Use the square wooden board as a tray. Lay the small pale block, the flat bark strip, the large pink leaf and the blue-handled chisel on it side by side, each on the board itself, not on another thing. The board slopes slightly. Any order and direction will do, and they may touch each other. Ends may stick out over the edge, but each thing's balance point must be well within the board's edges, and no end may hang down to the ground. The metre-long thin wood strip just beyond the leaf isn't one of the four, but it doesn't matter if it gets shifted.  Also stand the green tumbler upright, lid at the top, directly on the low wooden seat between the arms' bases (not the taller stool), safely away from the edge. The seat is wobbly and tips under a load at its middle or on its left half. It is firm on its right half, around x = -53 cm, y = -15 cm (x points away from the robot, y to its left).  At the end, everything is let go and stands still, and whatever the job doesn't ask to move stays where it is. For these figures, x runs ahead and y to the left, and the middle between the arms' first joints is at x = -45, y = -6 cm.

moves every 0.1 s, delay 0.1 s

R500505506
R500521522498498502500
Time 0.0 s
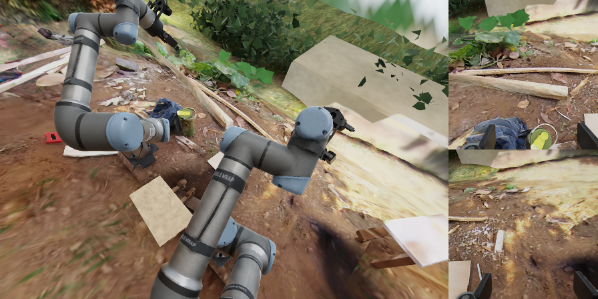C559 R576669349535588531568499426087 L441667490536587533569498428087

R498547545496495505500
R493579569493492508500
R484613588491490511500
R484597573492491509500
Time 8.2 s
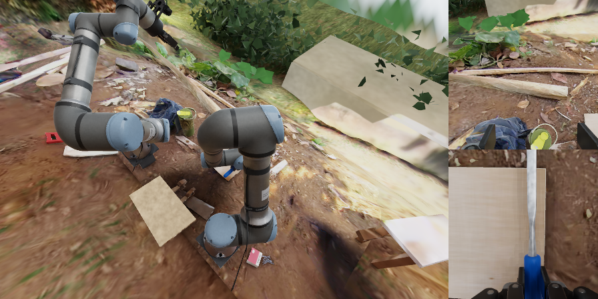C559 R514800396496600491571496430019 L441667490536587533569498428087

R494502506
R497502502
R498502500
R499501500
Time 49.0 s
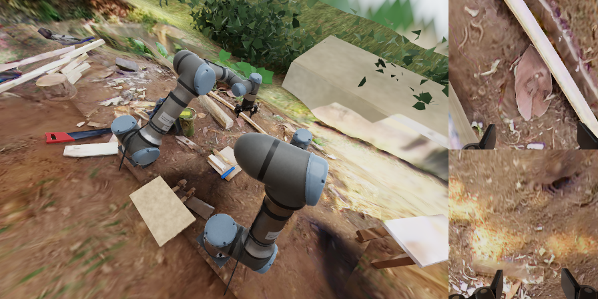C559 R582777380499600500434499425066 L534809495483597483598519512087

hold
hold
hold
hold
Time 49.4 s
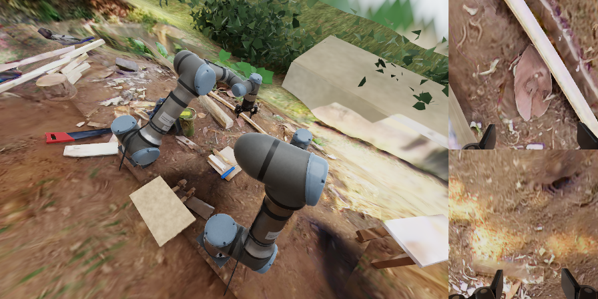C559 R582777380499600500434499425066 L534810495483597483598519512087

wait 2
L499503503501499501460
L498507506501499501460
L497511509501498502460
L496513511
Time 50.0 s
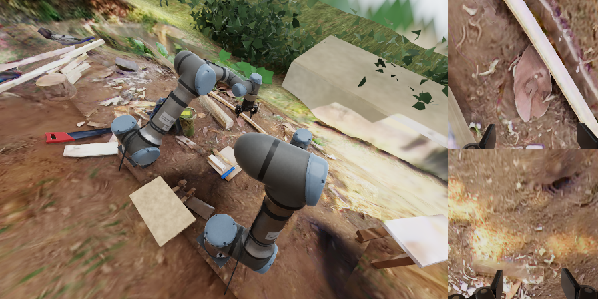C559 R582777380499600500434499425066 L534810495483597483597519512082

L495515513501497502460
L495515513501497502460
L495516512501497502464
L495516511501498502468
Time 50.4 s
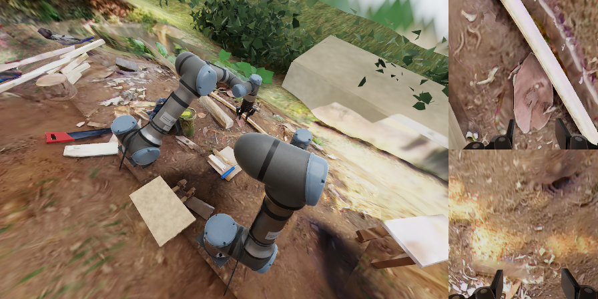C559 R582777380499600500434499425066 L534814498482597483597520514044

L495516509501498501473
L496516506500499501484
L496516504
L496516502
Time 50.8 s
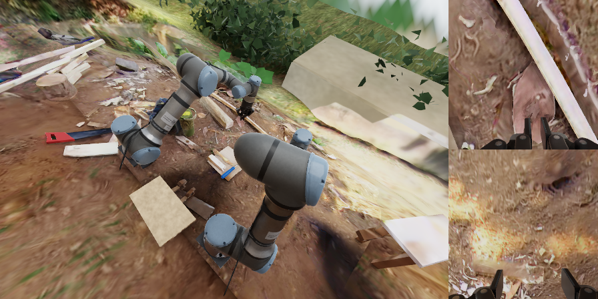C559 R582777380499600500434499425066 L533818500481597484596521516014

L497513501500499500540
L497510500500500500540
L498507500500500500540
L497506499500500500540
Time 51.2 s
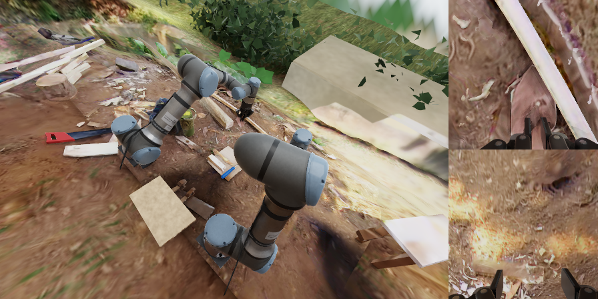C559 R582777380499600500434499425066 L532821500481597484596521516019

L497506499500500500540
L497505499500500500531
L497506499500500500517
L497507499500500501514
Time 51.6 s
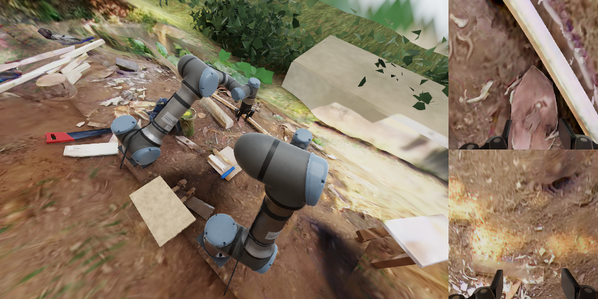C559 R582777380499600500434499425066 L532822500481597484596521516057

L497508499500500501509
L497509499
L498507499
L499505500
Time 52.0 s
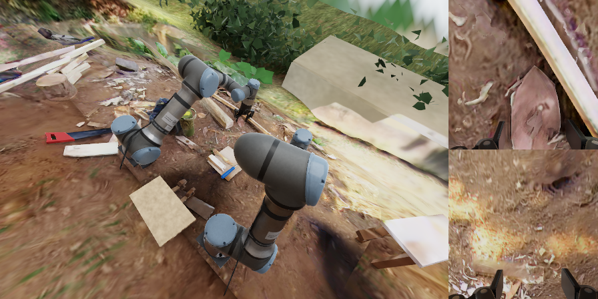C559 R582777380499600500434499425066 L531824500481597484596522516068

L499503500
hold
L500501500500500500460
L500500500500500500460
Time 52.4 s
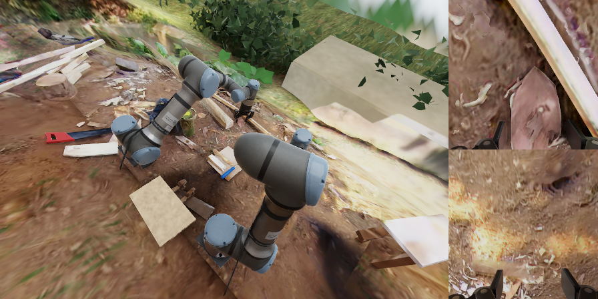C559 R582777380499600500434499425066 L531825500481597484596522516068

L500500500500500500460
hold
L500500500500500500460
L500500500500500500460
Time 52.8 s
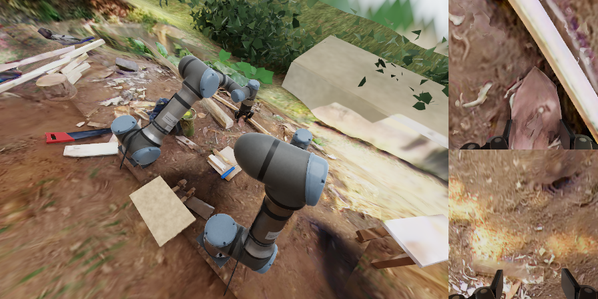C559 R582777380499600500434499425066 L531825500481597484596522516053

L500500500500500500460
L500500500500500500460
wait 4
L500496501
L501492501
L501488502
L502483502
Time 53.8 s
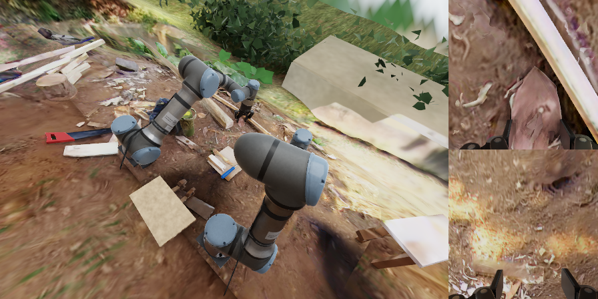C559 R582777380499600500434499425066 L531825500481597484596522516053

L502479502
L502478502
L501477501
L500476501
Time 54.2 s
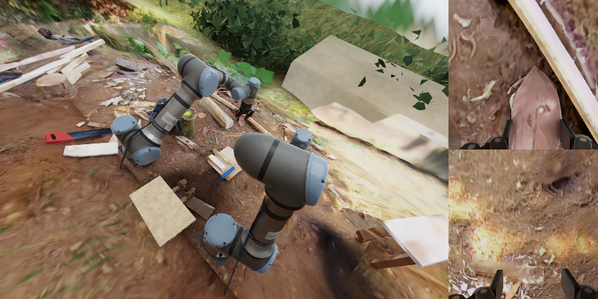C559 R582777380499600500434499425066 L532821500481597484596522516053

L500476500
L500476500
L500476500
L500476500
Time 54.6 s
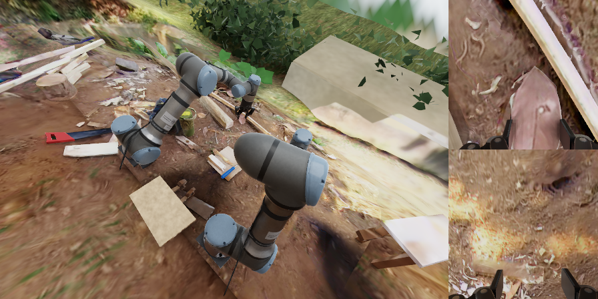C559 R582777380499600500434499425066 L532815500481597484596522516053

L499481500
L499487500
L499492500
L499495500
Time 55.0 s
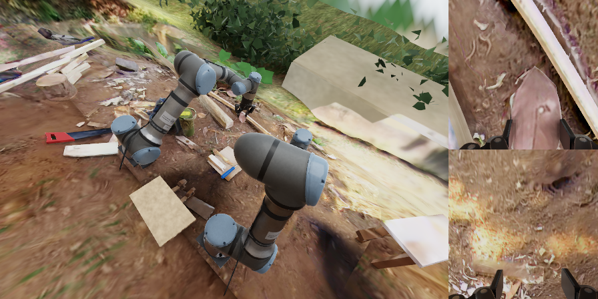C559 R582777380499600500434499425066 L532811500481597484596522516053

L499497500
L500497500
L500498500
hold
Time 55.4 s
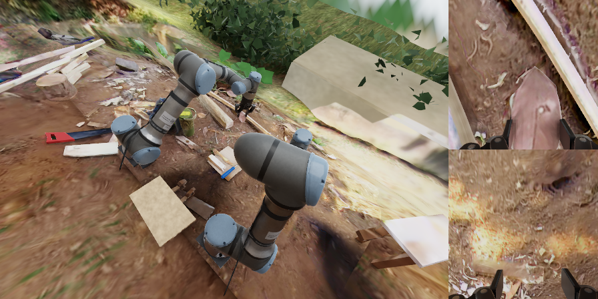C559 R582777380499600500434499425066 L532810500481597484596522516053

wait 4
L500498495501499500490
L502490482502496499490
L503479461504492499490
L503467437506488498490
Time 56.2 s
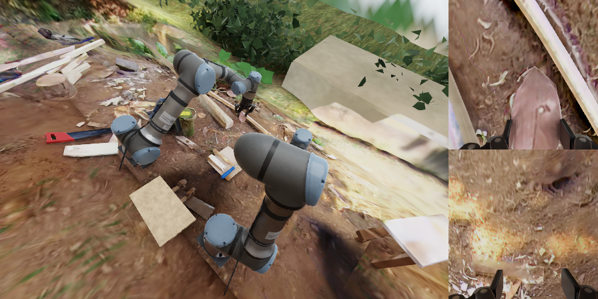C559 R582777380499600500434499425066 L532809499481597484596522518053

L499455413507483497490
L492447392508479496490
L483443377508476494490
L483456402506481495490
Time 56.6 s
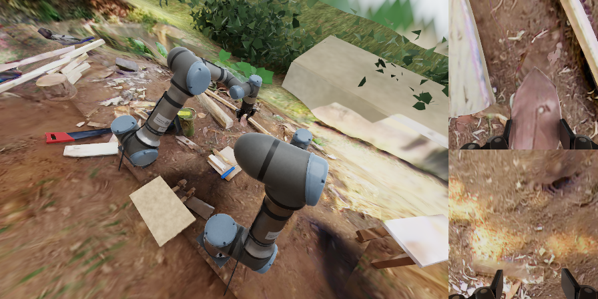C559 R582777380499600500434499425066 L532799480485598487593518531053

L475457397506480495490
L466459396505480495490
L458460392505479494490
L453463396504480494490
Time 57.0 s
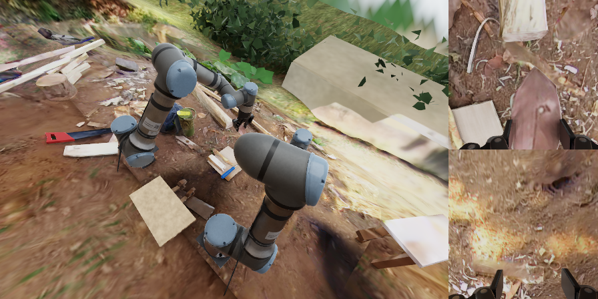C559 R582777380499600500434499425066 L526788455491599491587512547053

L455470409503482494490
L463479431502486496490
L474487455501491497490
L484493473501495498490
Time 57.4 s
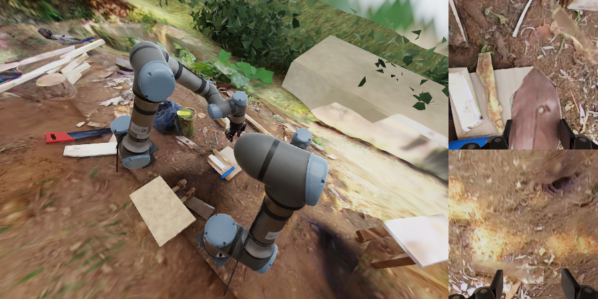C559 R582777380499600500434499425066 L515780433497600493579507560053

L492497486
L496499493
L498500497
L499500498
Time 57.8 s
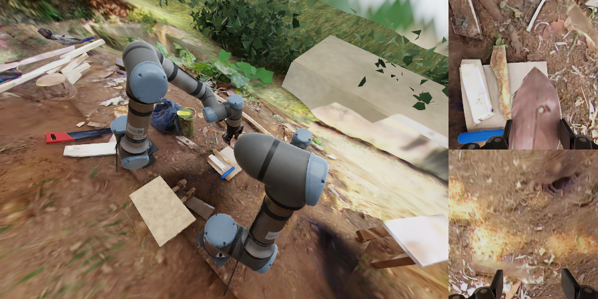C559 R582777380499600500434499425066 L512779428498600493578506563053

hold
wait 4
L501506501
L501511501
L501517501
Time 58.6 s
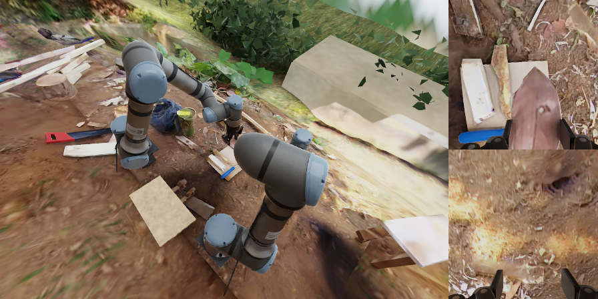C559 R582777380499600500434499425066 L512779428499600493577505563053

L500521501
L499523501
L499524501
L499524501
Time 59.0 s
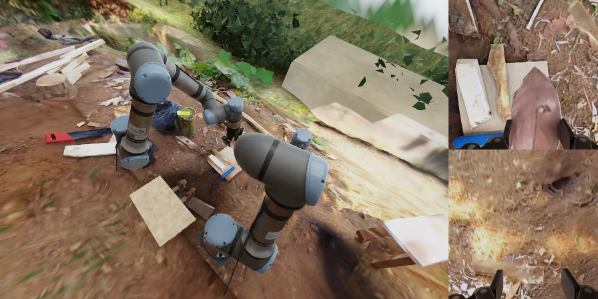C559 R582777380499600500434499425066 L513783428499600493578505563053

L499524502
L499524502
L499524502
L499524501
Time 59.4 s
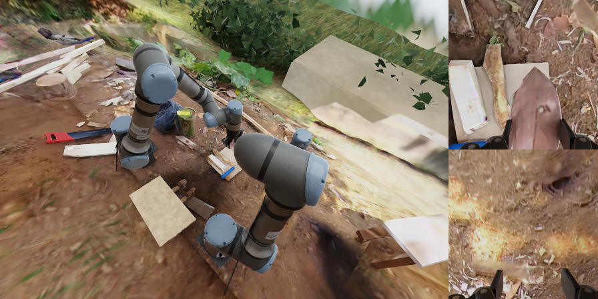C559 R582777380499600500434499425066 L512789428499600493578505563053

L499524501
L499525501
L499525501
L498525501
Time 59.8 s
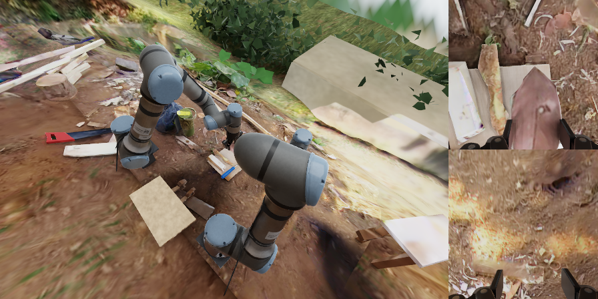C559 R582777380499600500434499425066 L512794428499600493578505563053

L498524502
L498524502
L499524502
L499525501
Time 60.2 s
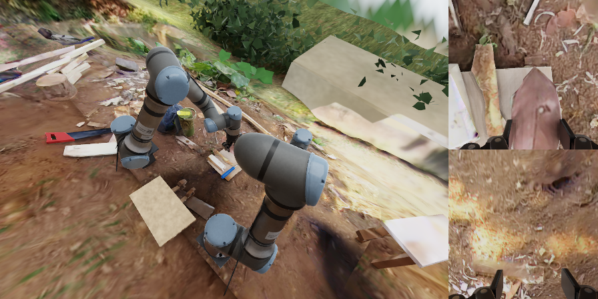C559 R582777380499600500434499425066 L512800429499600493578505563053

L499525501
L499524500
L499524500
L499522500
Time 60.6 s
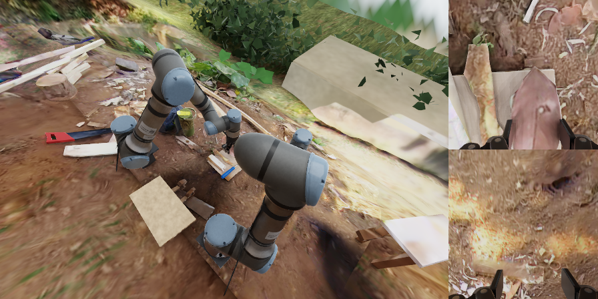C559 R582777380499600500434499425066 L512805429499600493578505563053

L499520500
L500517500
L500514500
L500510500
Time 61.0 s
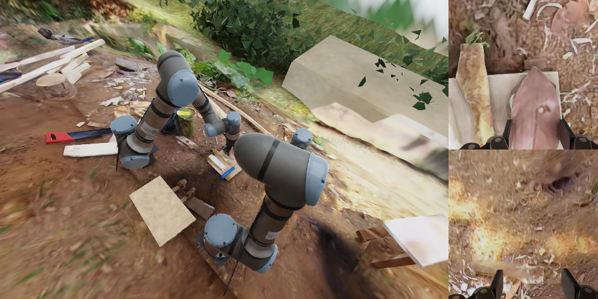C559 R582777380499600500434499425066 L512810429499600493578505563053

L500507500
L500504500499500500514
L500503500499500500511
L500502500499500500511
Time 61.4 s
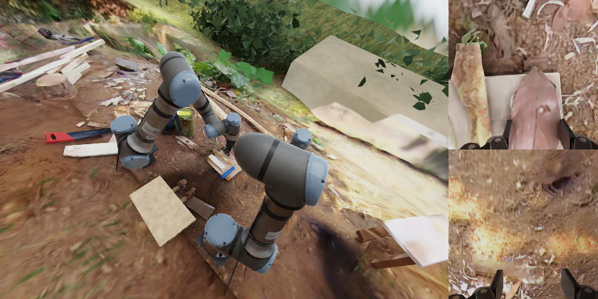C559 R582777380499600500434499425066 L512812429499600493578505563053

L500501500500500500511
L500500500500500500511
hold
hold
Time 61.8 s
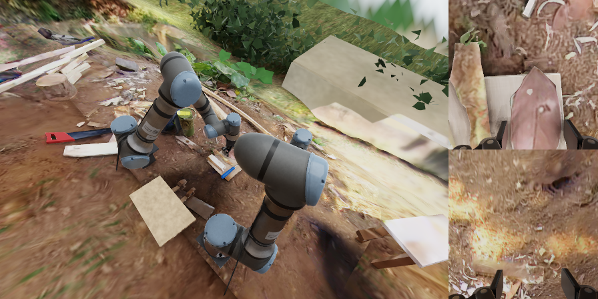C559 R582777380499600500434499425066 L512813428499600493578506563064

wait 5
L500493500
L500488501
L501483501
L500480501
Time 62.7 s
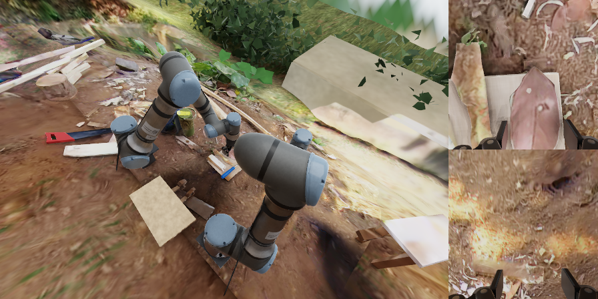C559 R582777380499600500434499425066 L512811429499600493577506563064

L501478502
L501477502
L501476502
L500476502
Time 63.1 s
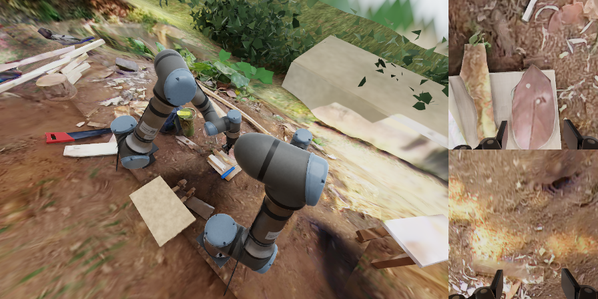C559 R582777380499600500434499425066 L512806429499600493578506563064

L501476502500500500523
L501476503500500500523
L501477503500500500524
L501476503500500500523
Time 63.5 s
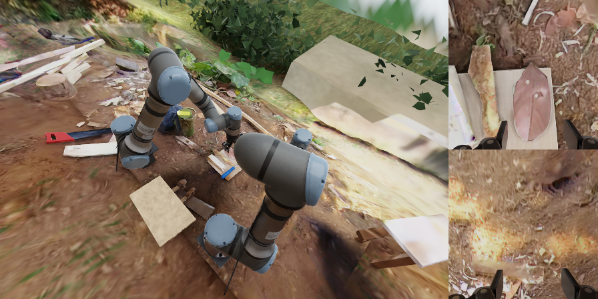C559 R582777380499600500434499425066 L512800429498600493578506563068

L501482502500500500514
L501488502
L500493501
L500497501
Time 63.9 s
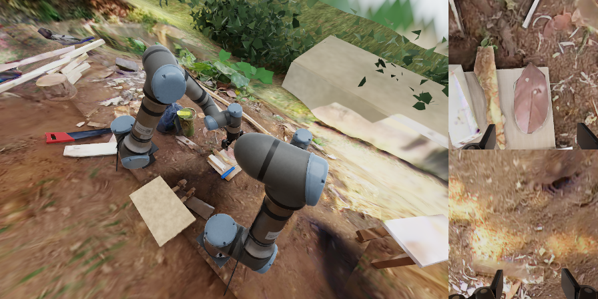C559 R582777380499600500434499425066 L513795430498600493578506563087

hold
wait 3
L499501502500499501500
L494505507500495505500
L486510514501490510500
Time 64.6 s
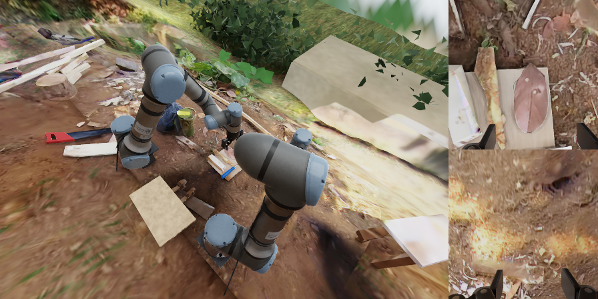C559 R582777380499600500434499425066 L512795430498600493577506563087

L476516522502484517500
L465520530503478524500
L454521537505473531500
L445520543508469536500
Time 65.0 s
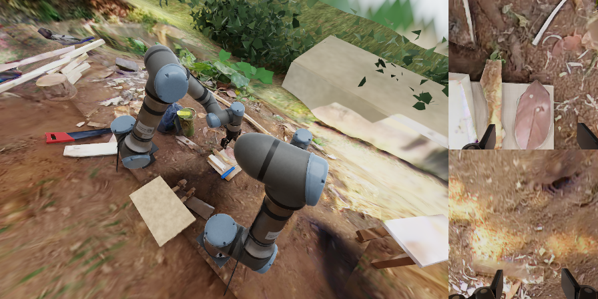C559 R582777380499600500434499425066 L508798435487599494568514572087

L437515547510467541500
L431509549513467544500
L427501551516468546500
L427492551518471547500
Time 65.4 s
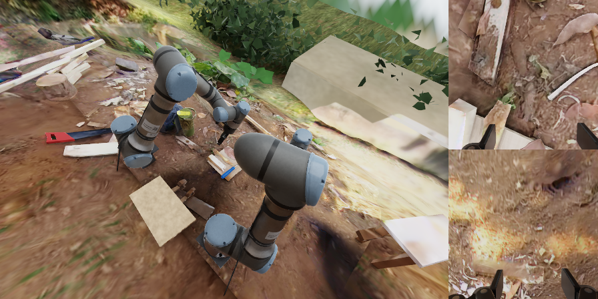C559 R582777380499600500434499425066 L493802446457590493539525588087

L429484551519474547500
L433477550520478546500
L440472549520483543500
L447469547519487540500
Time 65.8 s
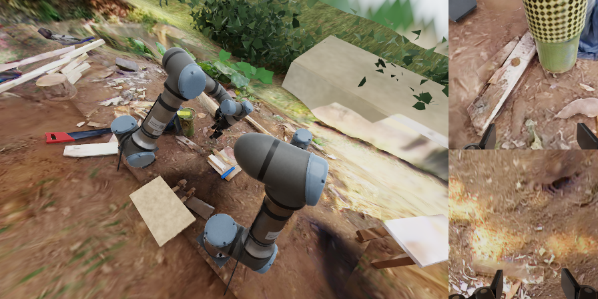C559 R582777380499600500434499425066 L476799459427568492508520598087

L455469543517491535500
L464471538514494530500
L472476532512496524500
L481482524508498518500
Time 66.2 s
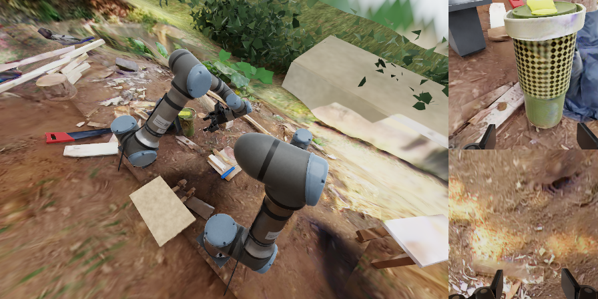C559 R582777380499600500434499425066 L465791469411544493495505600087

L488489515505499511500
L493494509503500507500
L496498504502500503500
L498500502
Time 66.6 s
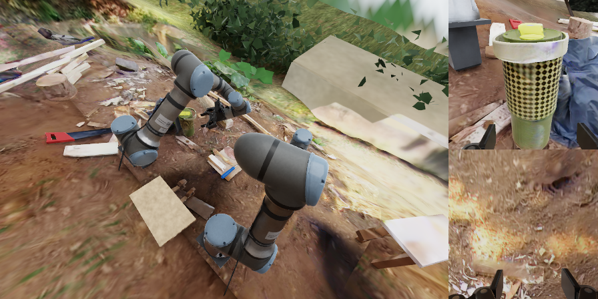C559 R582777380499600500434499425066 L461788474406534494494499600087

hold
hold
hold
hold
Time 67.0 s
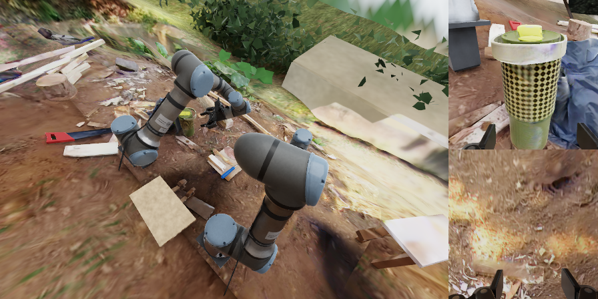C559 R582777380499600500434499425066 L461787474406534495494498600087

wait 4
L497505499
L494509499
L491514498
L490517499
L489519499
L488520499
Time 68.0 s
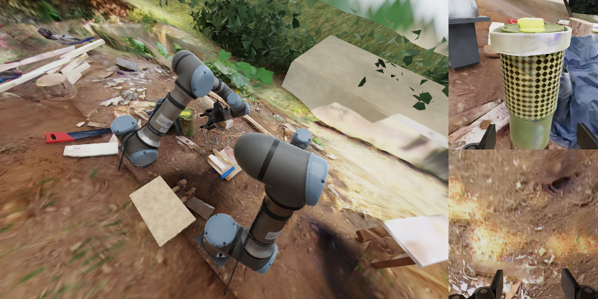C559 R582777380499600500434499425066 L460790474406534495494498600087

L488520499
L488520499
L487520498
L487520498
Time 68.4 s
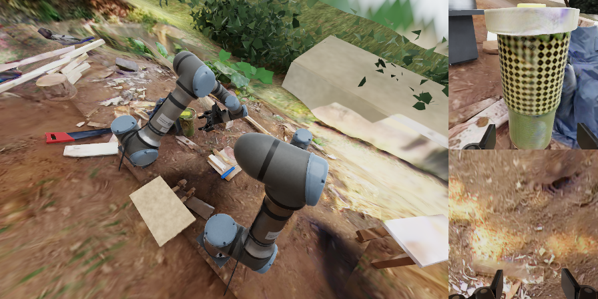C559 R582777380499600500434499425066 L456796474406534495494498600087

L486519498
L485518499
L483516499
L482514499
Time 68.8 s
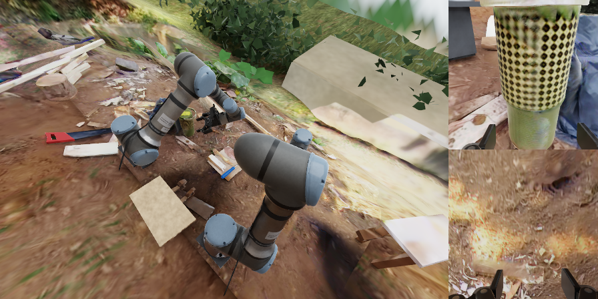C559 R582777380499600500434499425066 L453800473406534495494498600087

L480511498
L478509498
L477507498
L477505498
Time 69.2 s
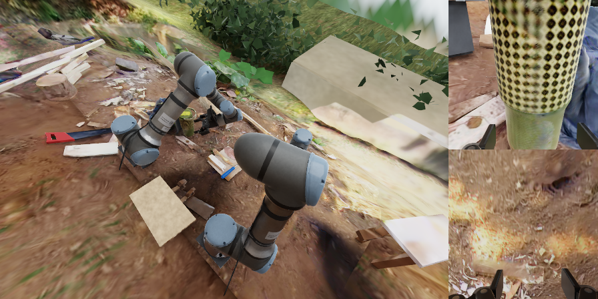C559 R582777380499600500434499425066 L448803473406534495494498600087

L478502499
L480501499
L482500500
L483499500
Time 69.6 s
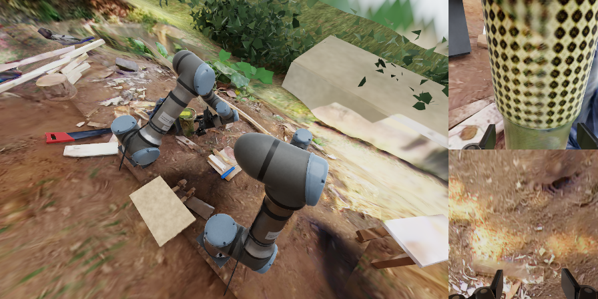C559 R582777380499600500434499425066 L443805472406533495494499600087

L488499500
L492499500
L496499500500500500460
L498499501500500500460
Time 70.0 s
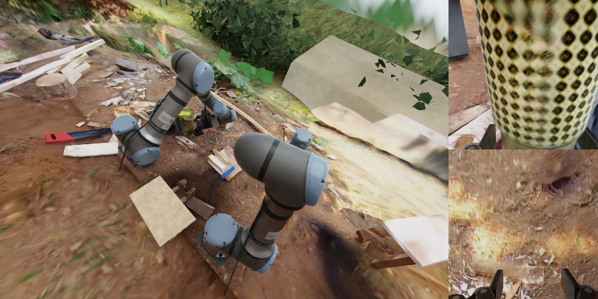C559 R582777380499600500434499425066 L439805472406533495494499600087

L500499501500500500460
hold
L501499500500500500460
L501499500500500500460
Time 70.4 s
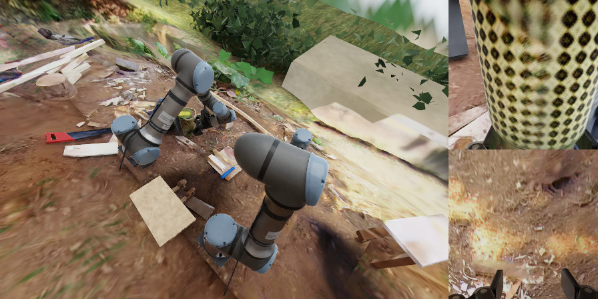C559 R582777380499600500434499425066 L439805472406533495494498600082

L501499500500500500460
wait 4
L501497499
L503493497
L503488497
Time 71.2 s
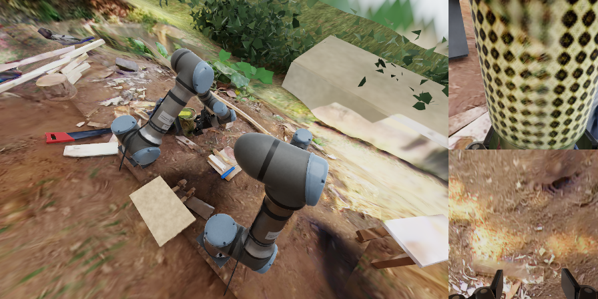C559 R582777380499600500434499425066 L439804472406534494494498600082

L503485496
L502482497
L501480498
L500478498
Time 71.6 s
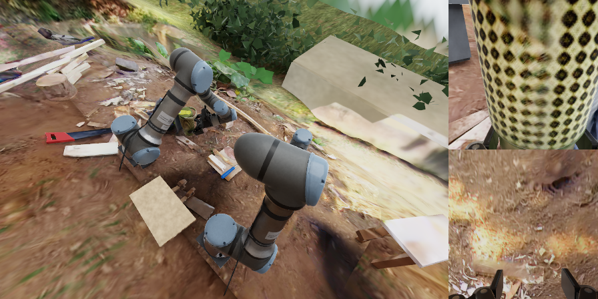C559 R582777380499600500434499425066 L440801471406534495494498600082

L500477499
L499482499
L499488499
L499493499
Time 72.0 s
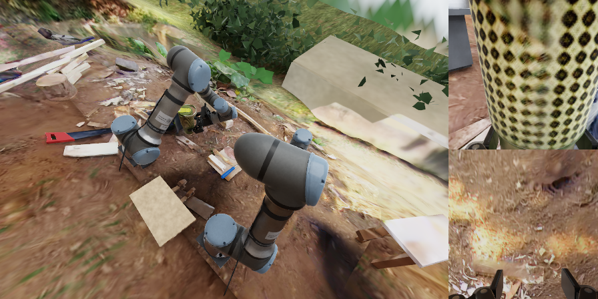C559 R582777380499600500434499425066 L441796471406534495494498600082

L499497499
hold
hold
hold
